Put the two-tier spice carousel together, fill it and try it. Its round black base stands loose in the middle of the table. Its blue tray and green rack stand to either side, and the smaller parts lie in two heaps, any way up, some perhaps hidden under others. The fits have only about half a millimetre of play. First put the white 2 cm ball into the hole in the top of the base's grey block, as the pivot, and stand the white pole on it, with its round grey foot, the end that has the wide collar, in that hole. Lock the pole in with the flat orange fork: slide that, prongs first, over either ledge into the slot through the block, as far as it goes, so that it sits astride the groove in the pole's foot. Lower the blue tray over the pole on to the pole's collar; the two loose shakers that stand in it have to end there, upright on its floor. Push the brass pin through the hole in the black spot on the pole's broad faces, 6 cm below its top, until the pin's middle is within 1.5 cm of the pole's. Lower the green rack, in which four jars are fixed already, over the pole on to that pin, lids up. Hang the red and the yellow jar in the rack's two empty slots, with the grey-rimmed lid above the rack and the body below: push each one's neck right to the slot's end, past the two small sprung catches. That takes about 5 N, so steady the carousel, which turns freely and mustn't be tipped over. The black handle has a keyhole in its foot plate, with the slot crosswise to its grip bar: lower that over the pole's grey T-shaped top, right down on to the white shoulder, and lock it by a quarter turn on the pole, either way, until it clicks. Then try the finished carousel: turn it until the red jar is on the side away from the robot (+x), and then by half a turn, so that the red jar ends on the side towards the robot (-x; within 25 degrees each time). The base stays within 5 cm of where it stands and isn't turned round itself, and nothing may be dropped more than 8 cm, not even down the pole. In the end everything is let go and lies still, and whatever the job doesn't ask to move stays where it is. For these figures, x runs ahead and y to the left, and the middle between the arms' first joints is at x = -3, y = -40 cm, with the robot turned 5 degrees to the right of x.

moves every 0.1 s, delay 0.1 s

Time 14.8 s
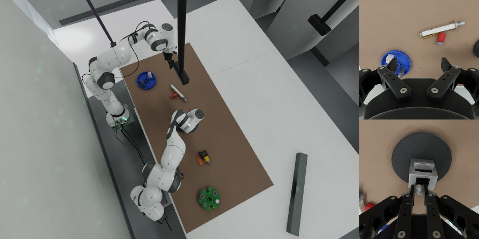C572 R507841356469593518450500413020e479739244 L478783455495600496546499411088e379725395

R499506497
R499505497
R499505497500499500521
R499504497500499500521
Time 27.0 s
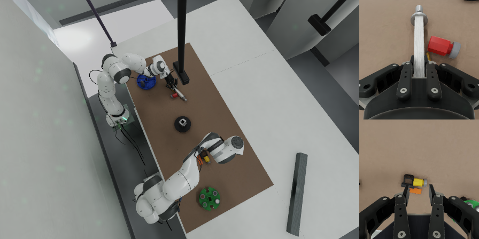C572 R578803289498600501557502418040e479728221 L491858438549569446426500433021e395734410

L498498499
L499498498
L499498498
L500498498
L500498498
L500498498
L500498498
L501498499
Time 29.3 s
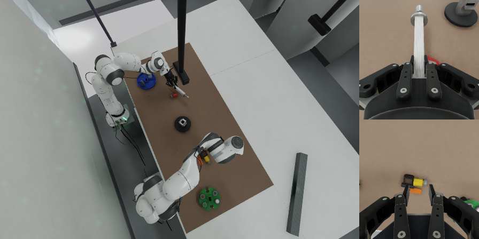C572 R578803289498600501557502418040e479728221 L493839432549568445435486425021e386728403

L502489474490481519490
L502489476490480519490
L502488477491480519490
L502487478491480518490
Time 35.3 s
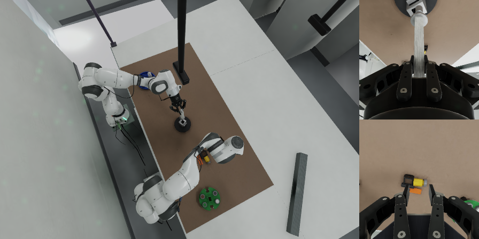C572 R578803289498600501557502418040e479728221 L506800357535573442588494547021e368722381

L508501495493496502490
L508501495493498501490
L508501496494499500490
L508501496494499500490
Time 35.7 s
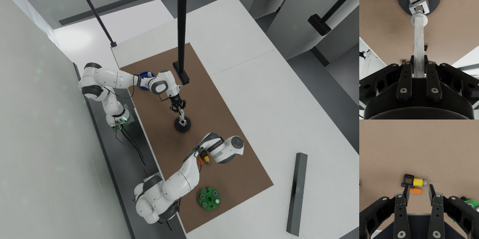C572 R578803289498600501557502418040e479728221 L506800357535573441587498550021e368722381

L508501496495499500490
L508501496495499500490
L507502497496500500490
L507502498497500500490
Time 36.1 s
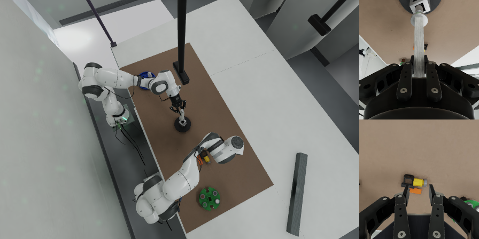C572 R578803289498600501557502418040e479728221 L507801356536571440586500551021e369722381

L506500499
L505498500
L504496500
L502497501
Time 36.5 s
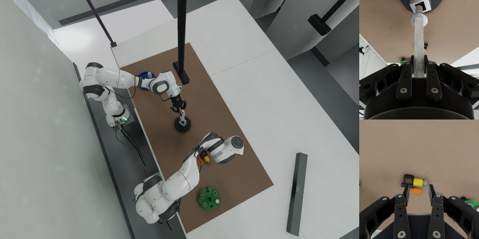C572 R578803289498600501557502418040e479728221 L508801356536570439586501551021e370723381

L501498501
hold
hold
hold
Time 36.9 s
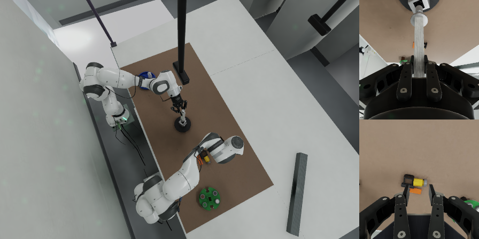C572 R578803289498600501557502418040e479728221 L509801356536570438586500551021e371723382

hold
L499503500
L500506499
L500508498
L501509497
L501510496
L501510495
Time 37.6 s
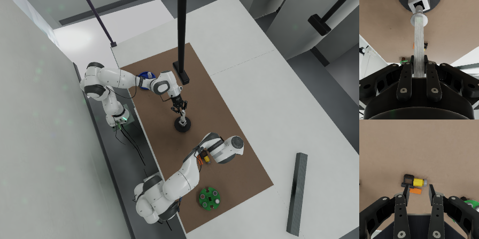C572 R578803289498600501557502418040e479728221 L509803356535570438586501550021e372723382

L501508495
L500506495
L499504496
L499502496
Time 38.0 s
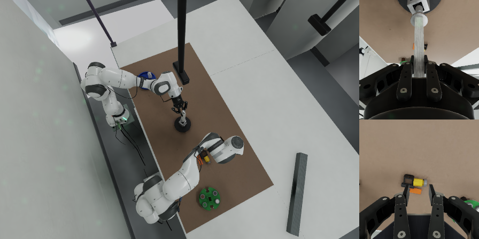C572 R578803289498600501557502418040e479728221 L509804355535570438586501550021e373723382

L499502496
L498502496
L498502497
L497502499
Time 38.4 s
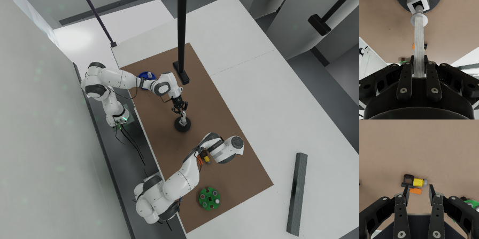C572 R578803289498600501557502418040e479728221 L510804354536570438586500550021e373723382

L497501501
L498500501
L498499501
L498498501
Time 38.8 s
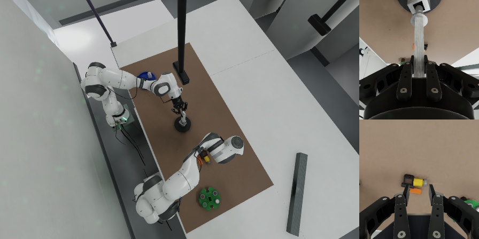C572 R578803289498600501557502418040e479728221 L509805354536570438586500550021e373723382

L498498501
L498498501
L498498501
L498498501
L498498501
L498499501
L498499501
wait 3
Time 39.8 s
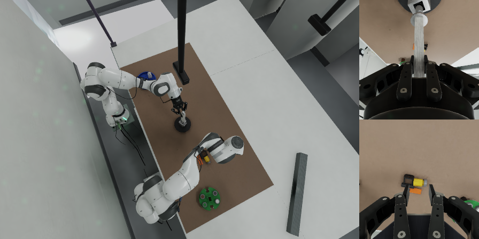C572 R578803289498600501557502418040e479728221 L509805354536570438586500551021e372723382

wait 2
L501501500500500499490
L501503500
L500504500
L501504500
L501504500
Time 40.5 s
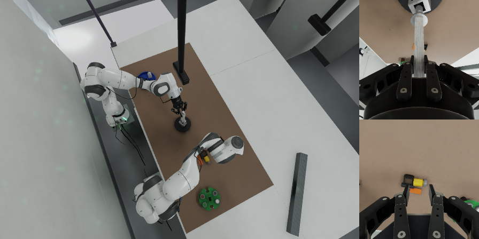C572 R578803289498600501557502418040e479728221 L509805354536570438586501551021e372723382

L501503500
L502504500
L502505500
L502507499
L501508499
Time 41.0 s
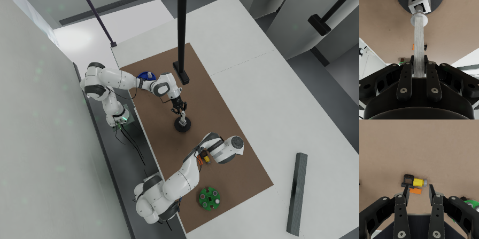C572 R578803289498600501557502418040e479728221 L509806355537570439586501552021e372723382

L501510499
L501512499
L501514499
L501515498
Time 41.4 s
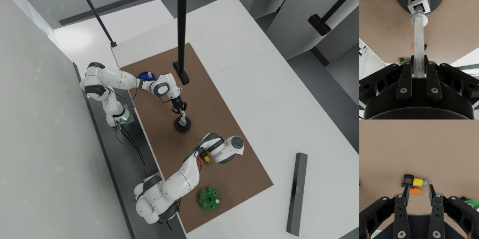C572 R578803289498600501557502418040e479728221 L509806355537569438585500552021e372723382

L501514498
L502511497
L502509497
L503508496
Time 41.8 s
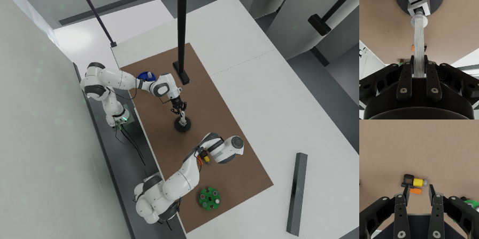C572 R578803289498600501557502418040e479728221 L508808355537570439585500552021e372723382

L503507496
L504506497
L504503497
L503500498
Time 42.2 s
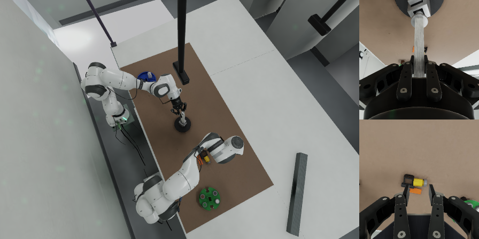C572 R578803289498600501557502418040e479728221 L508810355536570439586499551021e373723382

L503497498
L503496499
L503496499
L503496499
L502496499
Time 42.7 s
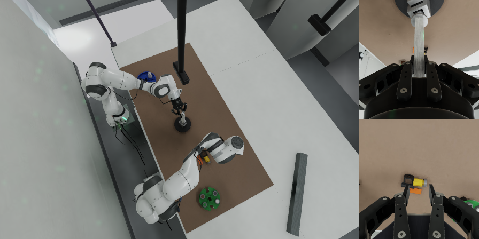C572 R578803289498600501557502418040e479728221 L509811355536570439586499551021e374723382

L502497500
L502498501
L501498501
hold
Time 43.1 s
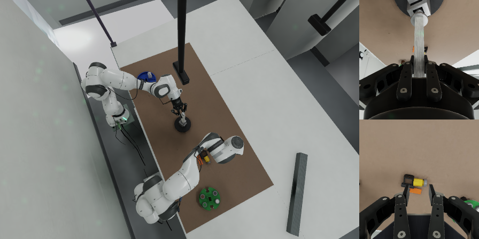C572 R578803289498600501557502418040e479728221 L509810354537570438586499550021e374723382

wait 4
L501501501
L500503502
L500504502
L500505502
L500506502
L499507502
L499508502
L499509502
L499510502
